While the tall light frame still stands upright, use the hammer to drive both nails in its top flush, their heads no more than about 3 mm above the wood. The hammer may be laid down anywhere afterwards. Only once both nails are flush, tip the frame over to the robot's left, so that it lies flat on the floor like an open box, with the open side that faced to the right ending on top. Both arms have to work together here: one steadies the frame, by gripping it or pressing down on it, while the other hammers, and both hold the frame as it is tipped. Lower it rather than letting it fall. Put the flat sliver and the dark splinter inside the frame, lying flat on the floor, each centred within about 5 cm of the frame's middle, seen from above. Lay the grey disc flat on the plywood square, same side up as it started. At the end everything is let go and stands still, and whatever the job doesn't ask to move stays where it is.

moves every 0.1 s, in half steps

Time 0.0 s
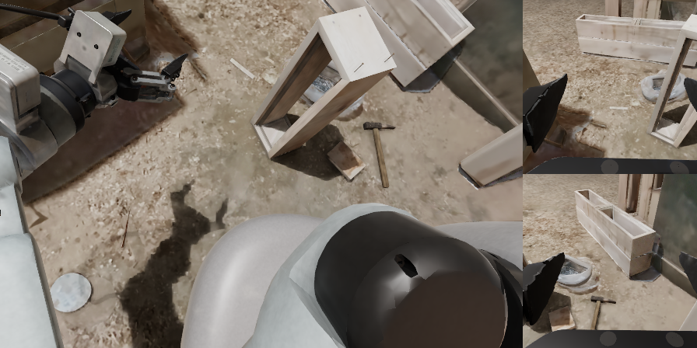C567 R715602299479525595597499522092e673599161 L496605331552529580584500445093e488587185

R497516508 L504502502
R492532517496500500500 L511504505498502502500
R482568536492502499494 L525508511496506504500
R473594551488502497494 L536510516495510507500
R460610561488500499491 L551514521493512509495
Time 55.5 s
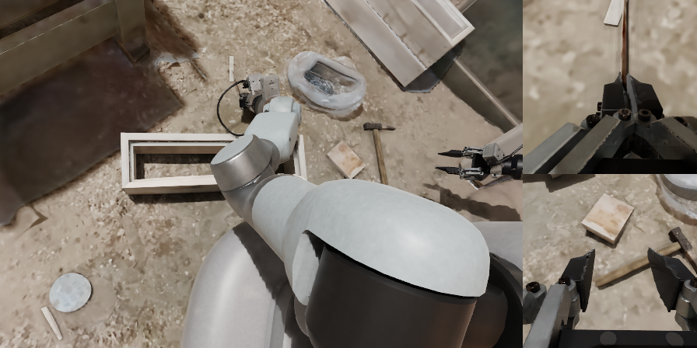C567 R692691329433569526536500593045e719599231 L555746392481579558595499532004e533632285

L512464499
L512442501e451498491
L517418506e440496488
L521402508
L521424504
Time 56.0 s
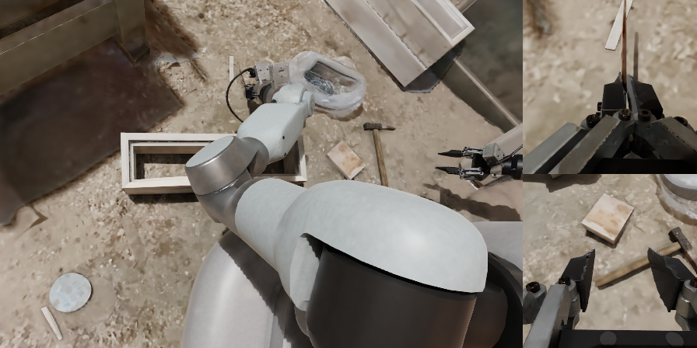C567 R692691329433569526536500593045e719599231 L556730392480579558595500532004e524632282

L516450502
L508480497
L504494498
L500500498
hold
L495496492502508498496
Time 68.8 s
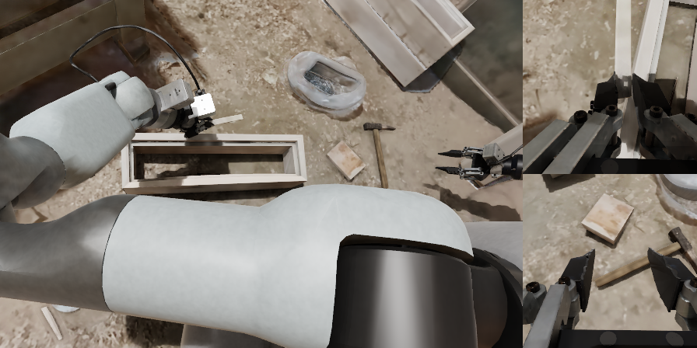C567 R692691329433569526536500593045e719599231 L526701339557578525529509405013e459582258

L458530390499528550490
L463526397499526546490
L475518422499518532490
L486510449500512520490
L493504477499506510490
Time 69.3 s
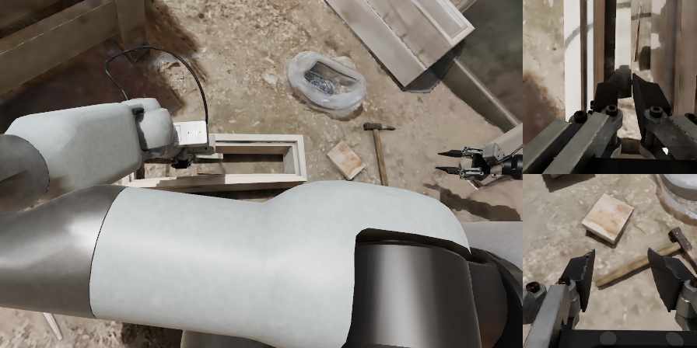C567 R692691329433569526536500593045e719599231 L518707320533593518510516402013e455570257

L499500492
hold
hold
hold
L506514503
L515528506
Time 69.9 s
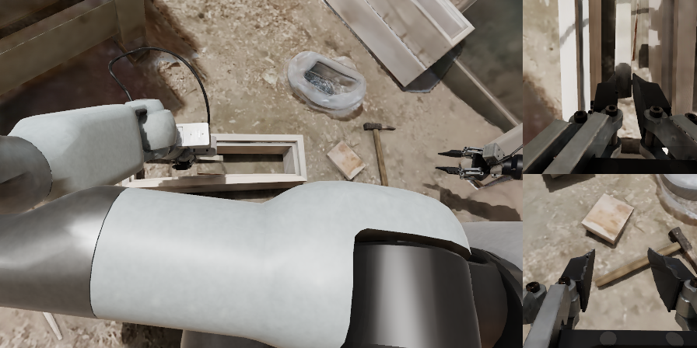C567 R692691329433569526536500593045e719599231 L519709320533593517509515402013e456573257

L530560513502498498490
L536582518
L534592516
L526588521
L518584520
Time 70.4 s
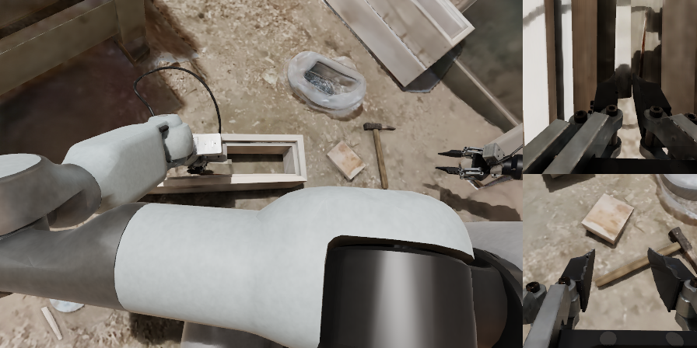C567 R692691329433569526536500593045e719599231 L529728325534592519509516402013e464595257

L520580518e548580499
L511564513e540562498
L507546513
L499528510
L502518504
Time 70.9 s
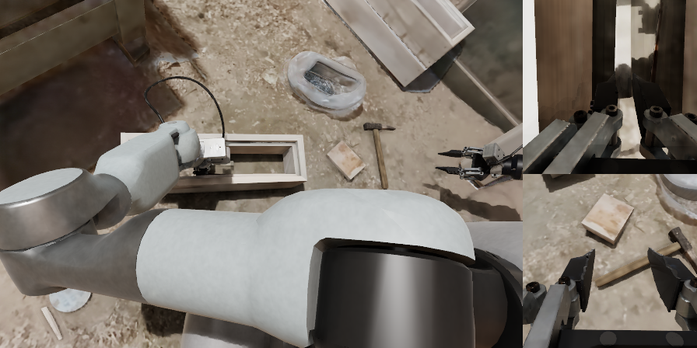C567 R692691329433569526536500593045e719599231 L532740327533592519510516402013e472607258

L500510500
L498504500
L498502500500500500514
L500502498500500500507
hold
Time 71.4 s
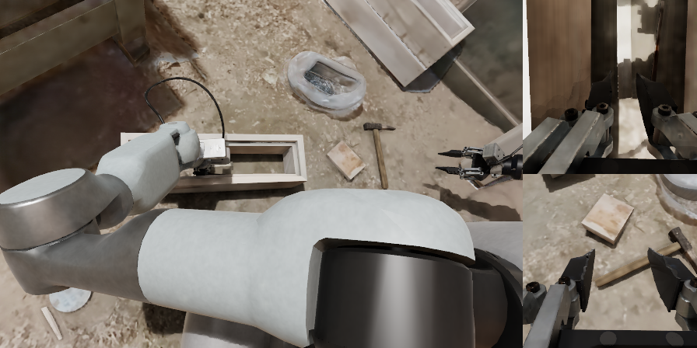C567 R692691329433569526536500593045e719599231 L532741328533593519510516402019e472607258

hold
hold
hold
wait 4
L494482497
L485464492
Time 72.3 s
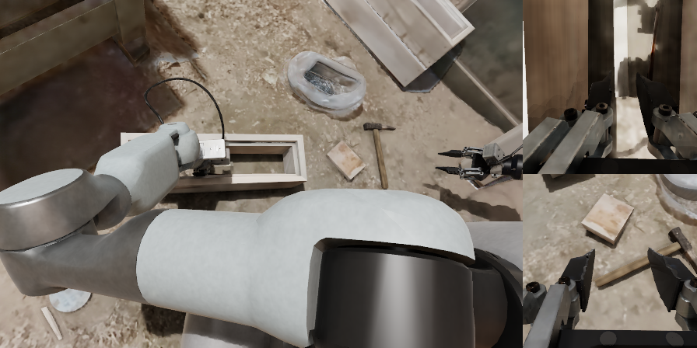C567 R692691329433569526536500593045e719599231 L531739326533593518510516402020e471604257

L470420485
L464388480
L461368478
L467362473502500500500
L477400476502474502500e462390486
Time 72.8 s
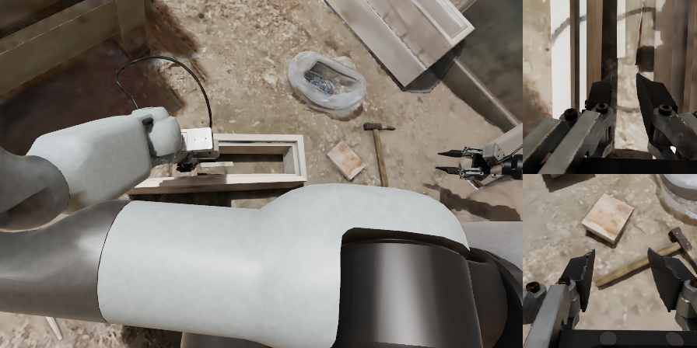C567 R692691329433569526536500593045e719599231 L521714322532593519511516402020e458580255

L490442479502450502500e480432482
L501474472502442500507
L496480480502440504507
L498486482502440504510
L504488485502440502507
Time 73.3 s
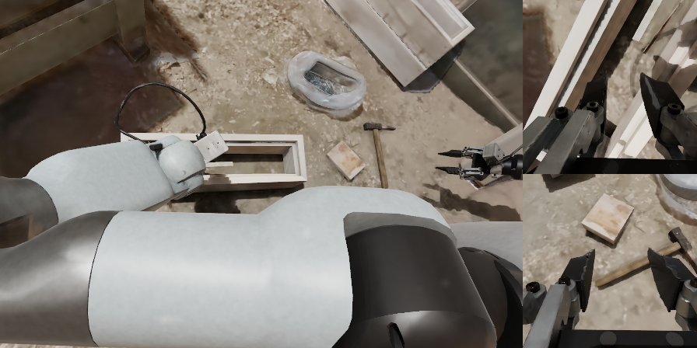C567 R692691329433569526536500593045e719599231 L516706318511593535562521425028e456575248

L502492486502440502509
L503490488502440502506
L501492488502438502508
L499492490504438502506
L496494486504438502509e543576455
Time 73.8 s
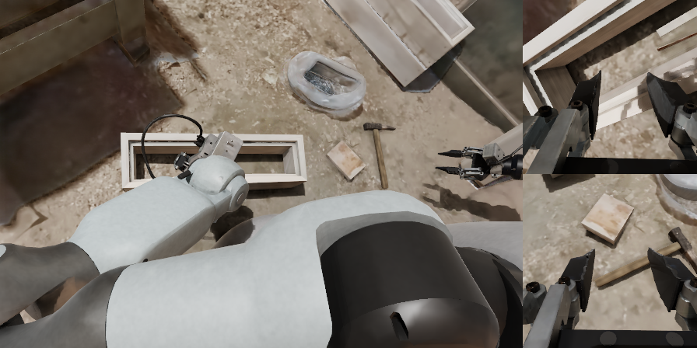C567 R692691329433569526536500593045e719599231 L513705314487592537592525470038e463592233

L495494487502438502506e545572471
L492494485504440504509
L492496481504440502507
L466508449506458495511e506494467
L442516426507478493508e458424468
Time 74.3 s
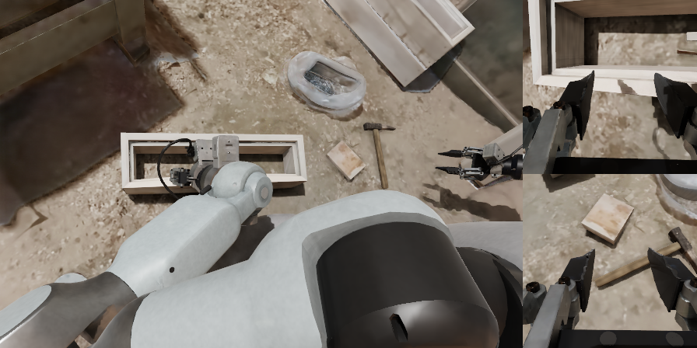C567 R692691329433569526536500593045e719599231 L508706306471590531595525516051e472601224

L418524394503500494511
L421524388505512489508
L411526383505516491511
L408528379503516492508
L406530379503514492511e486408483
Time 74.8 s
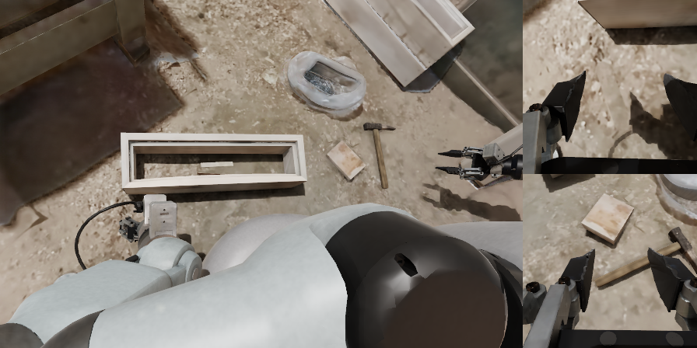C567 R692691329433569526536500593045e719599231 L489712279484591539599514508066e459571220

L404530380503514492508e499436472
L400530378505514491511
L398530380505514493508
L398530378503514494511
L402532376503514494508
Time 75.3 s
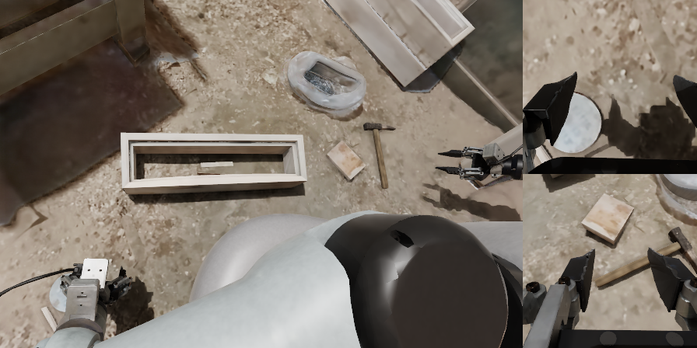C567 R692691329433569526536500593045e719599231 L468719251499589546600503496080e461563212

L400530380503514494511e537532432
L403530384503512494508e548550424
L417520419504506498507
L438514448502504500500
L470506481
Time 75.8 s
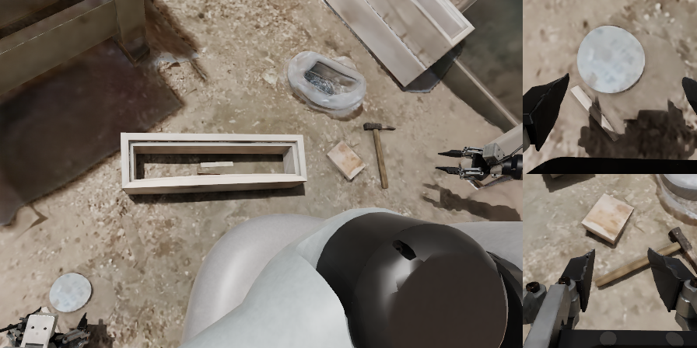C567 R692691329433569526536500593045e719599231 L452724230508587548599498487090e469572200

L485504492e513510487
Le509504487
L496500504
L496498504
L498498504
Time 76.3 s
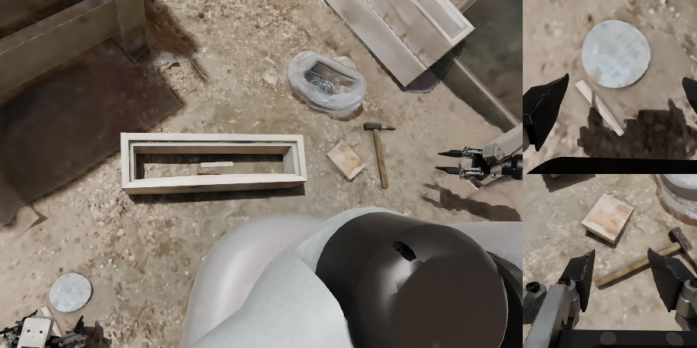C567 R692691329433569526536500593045e719599231 L451725229508587548599498487091e470573198

hold
hold
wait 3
L500516500508498501500
L500532500515496504500
L500560500521492506500
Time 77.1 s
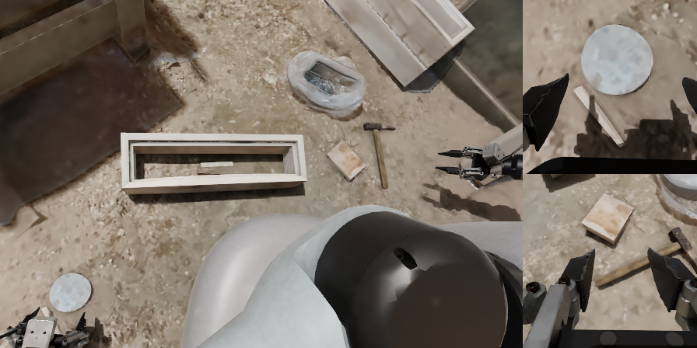C567 R692691329433569526536500593045e719599231 L452728231506583555599500489091e475580196

L495578507525490505500e598648479
L491570511517492504500e584624495
L481548510507492505500
L480528516
L496528519
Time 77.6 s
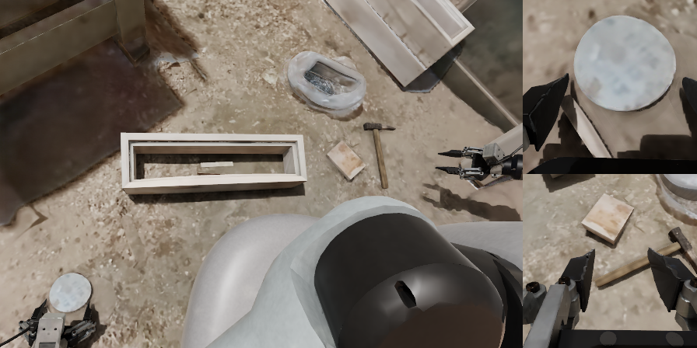C567 R692691329433569526536500593045e719599231 L451741235501577564600503494091e488603197

L501520510
L503514506e518518500
L502508500e515510494
L496502500
L498502500500500500460
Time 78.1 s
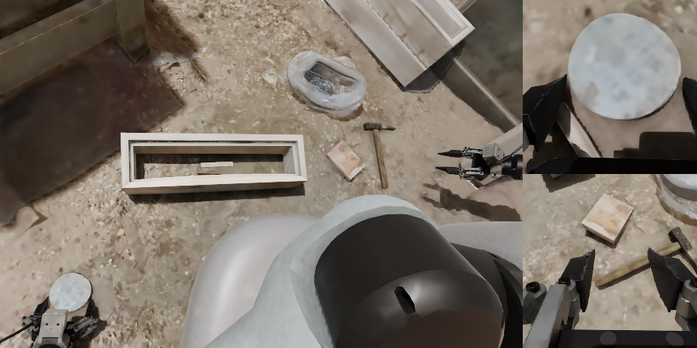C567 R692691329433569526536500593045e719599231 L451743236502577564600503493089e490606198

L500502500498500500460
L496502500498498502460
L494504501498498502460
L496504500500500500460
L498504500500500500460
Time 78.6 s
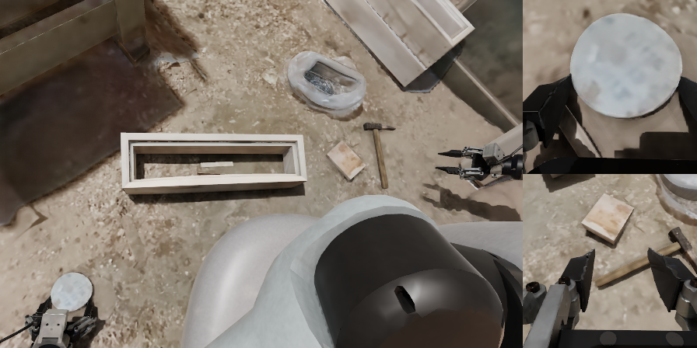C567 R692691329433569526536500593045e719599231 L451743236502577564600503493084e490605197

L498504500
L498504500
L496504500
L498504500
L498504500
L498504500
L498504500
L498504500
L498490500
L498476500
L502442502
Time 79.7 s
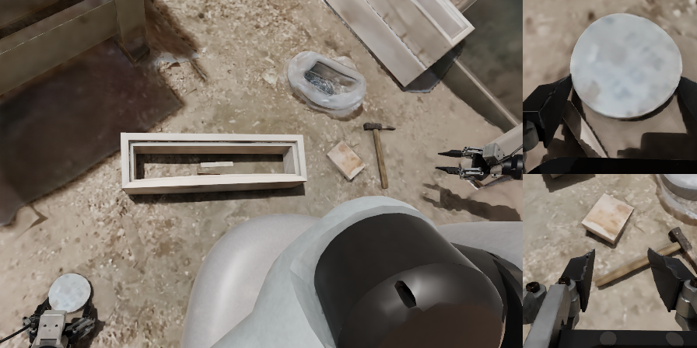C567 R692691329433569526536500593045e719599231 L451740236501577563600504494084e489600194

L503418506
L527404529502504498490e495394434
L552404555502506498490e505398439
L578418592504510498490
L597438612504514496490
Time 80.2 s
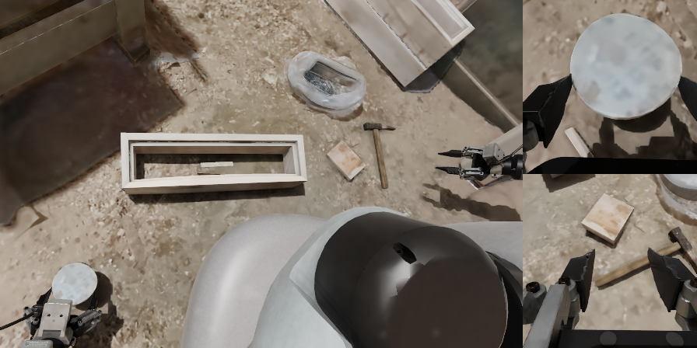C567 R692691329433569526536500593045e719599231 L459720245504579561599503490084e486578183

L612450621504516496490
L609452615504514496490e497472492
L609450611504514496490e500480496
L603448612504514496490
L606452609502516496490
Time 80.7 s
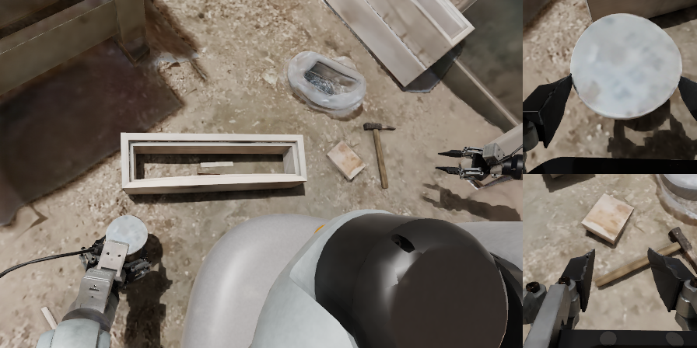C567 R692691329433569526536500593045e719599231 L484710271513579560598501478084e483572183

L607456611502516496490
L614464608502518496490
L618470606504520496490e487542528
L621480599501522494490e488556534
L619486598501522494490
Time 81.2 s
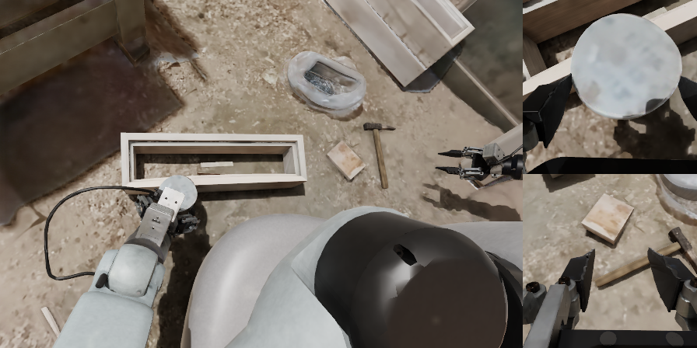C567 R692691329433569526536500593045e719599231 L511704295525579556593498463084e478580191

L619486598502522496490
L619488596502522496490
L621488595501522494490
L619490596502522496490
L619490594502524496490
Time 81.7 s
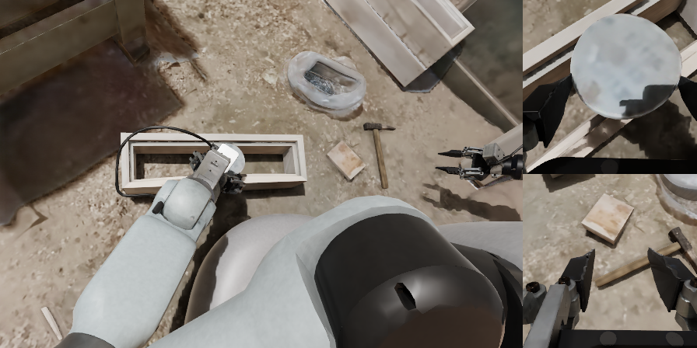C567 R692691329433569526536500593045e719599231 L540702318537578550584494446084e476599209

L621492593499524494490
L620498584500524496490
L625500577500524496490
L633506560500524496490
L635508556500524496490
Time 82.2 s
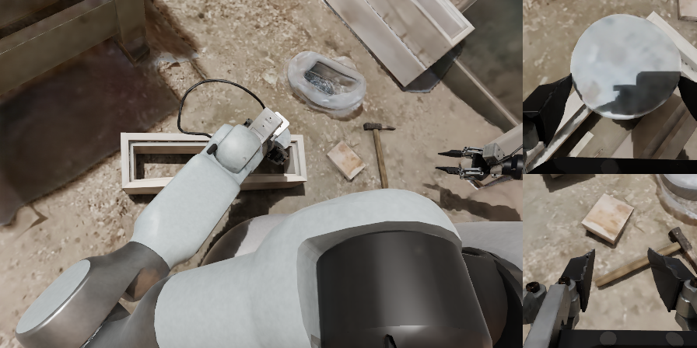C567 R692691329433569526536500593045e719599231 L572702337550577540570491430084e484619234

L641516535497526494490e549554603
L640516529499526494490e553546603
L640522515498528496490
L642526509498528496490
L640532507498526496490
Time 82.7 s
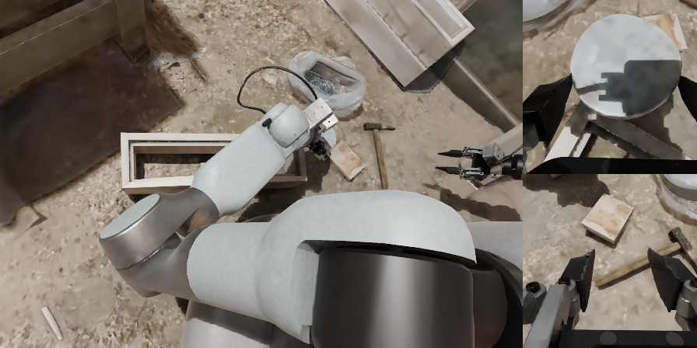C567 R692691329433569526536500593045e719599231 L608706342561575525551487415084e500630257

L637538503498524498490
L629558500500518498490
L621576499500512498490
L602600491498506502490
L590604492
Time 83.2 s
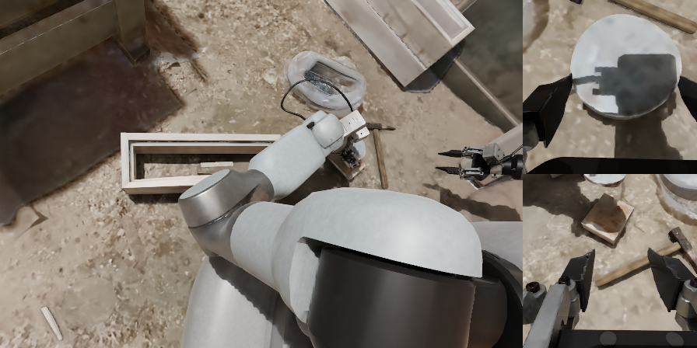C567 R692691329433569526536500593045e719599231 L640721342566573518540486410084e524636270

L560582493
L534560496
L510530503e517494522
L502512500e500494518
hold
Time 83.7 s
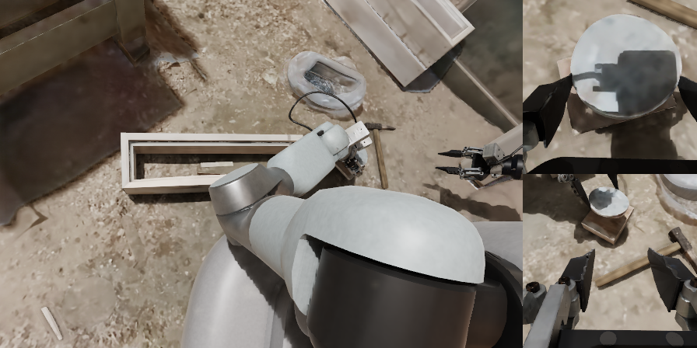C567 R692691329433569526536500593045e719599231 L646731341565574517541486410084e534637274

hold
hold
hold
L502504502
L500510502
L500522500
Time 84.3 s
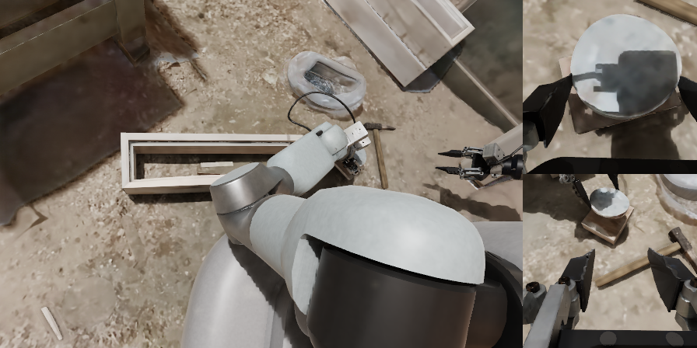C567 R692691329433569526536500593045e719599231 L646732341565574518541486410084e534637274

L502532498
L500540496e516494520
L498542498e517492522
L496532500
L498522498
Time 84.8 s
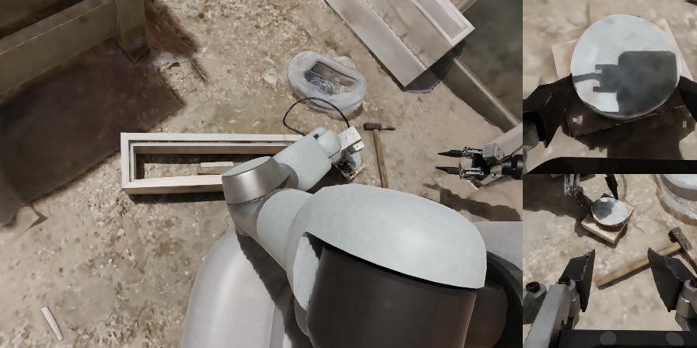C567 R692691329433569526536500593045e719599231 L646740341565574518541486410084e538636278

L500510498
L500506496
L498504496498500500514
L498504496498500500509
L498504496498500500508
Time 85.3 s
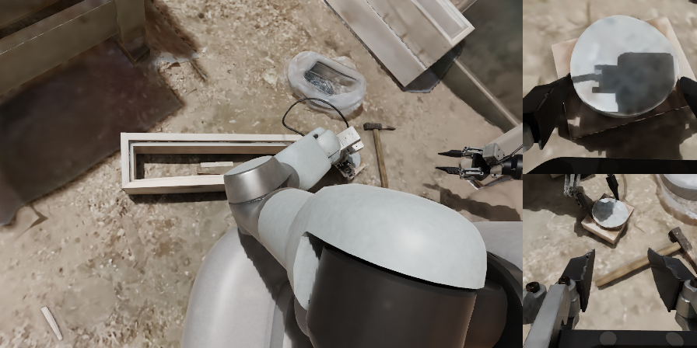C567 R692691329433569526536500593045e719599231 L646741341565574518541486410089e539635278

hold
hold
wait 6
L494494499
L490486497
L475468495
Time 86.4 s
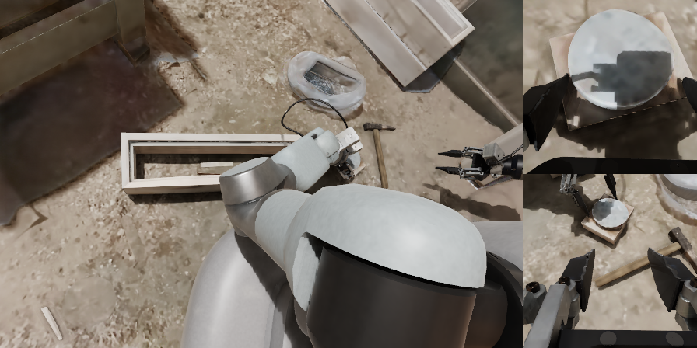C567 R692691329433569526536500593045e719599231 L644740340565574517541485410091e535635277

L465452494
L457428491
L457410491e406486486
L463386492e406480488
L467376492
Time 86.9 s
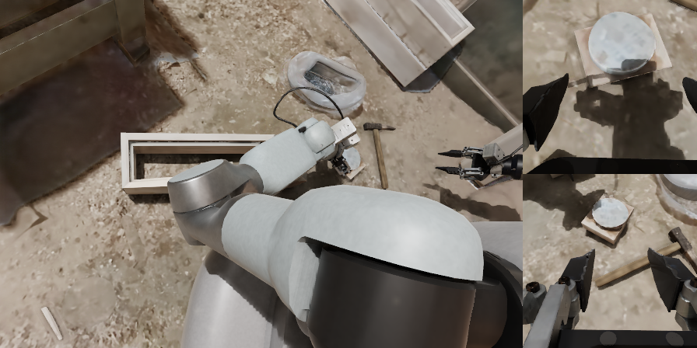C567 R692691329433569526536500593045e719599231 L631722337564575517542485410091e516633273

L483398494
L490428499
L496466498
L498488502
L500496502
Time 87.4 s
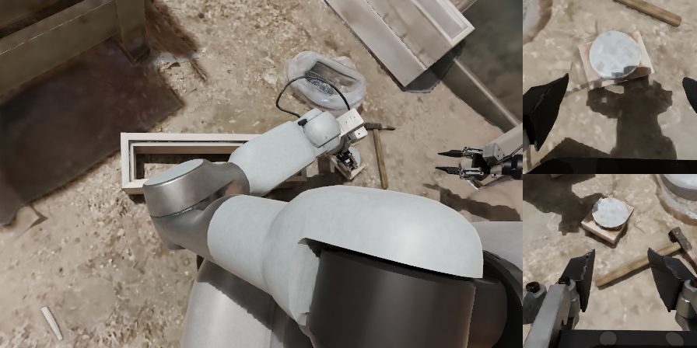C567 R692691329433569526536500593045e719599231 L629710337565574517541485410091e508631271

hold
hold
hold
hold
hold
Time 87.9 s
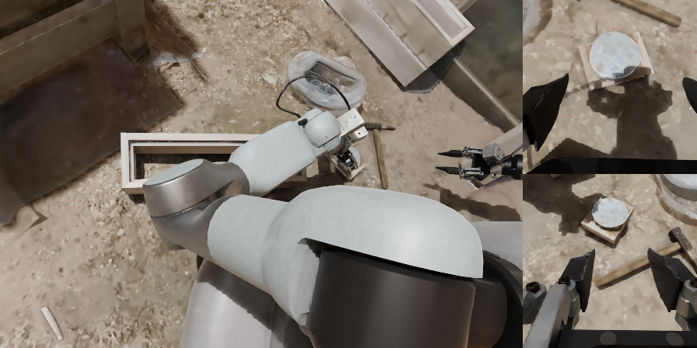C567 R692691329433569526536500593045e719599231 L629710337565574517541485410091e508631271

hold
hold
hold
hold
hold
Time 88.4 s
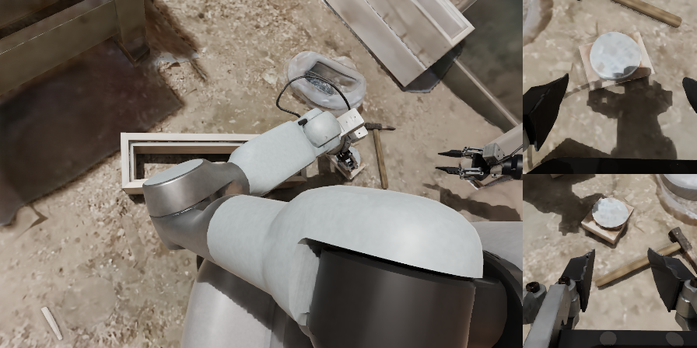C567 R692691329433569526536500593045e719599231 L629710337565574517541485410091e508631271

done
